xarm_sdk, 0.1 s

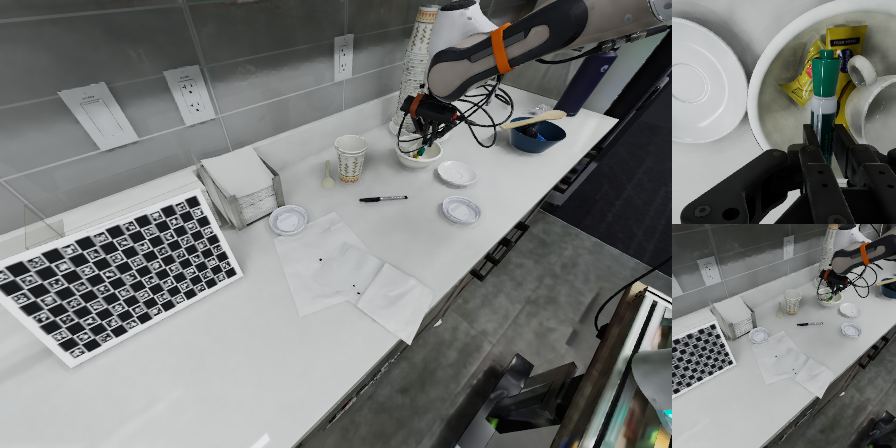R 710 -144 76, 3 -19 -98, 97 23 -2, 17. Camera 328 554 497, 51 -44 -74, -64 -77 1
arm.set_servo_cartesian([709.8, -144.1, 75.5, -178.8, 11.0, 103.7])
arm.set_gripper_position(161)

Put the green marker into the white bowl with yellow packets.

arm.set_servo_cartesian([704.6, -149.3, 71.2, -179.9, 17.3, 102.6])
arm.set_gripper_position(0)
